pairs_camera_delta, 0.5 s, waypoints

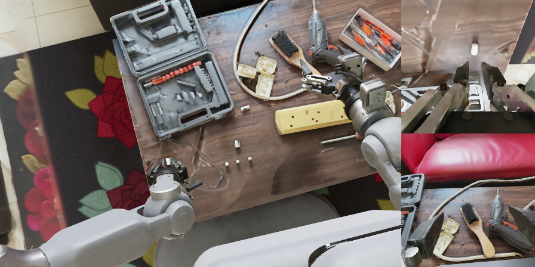R 266 -178 1116, -28 -67 69, 94 -35 5, 88. L -83 68 1234, -7 -28 96, -98 19 -2, 19. Camera 1274, 0 -14 -99

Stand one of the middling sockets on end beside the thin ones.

L: position x=+1 y=+9 z=+32 rotation rx=+0.0 ry=-0.7 rz=+0.7 grip=+1
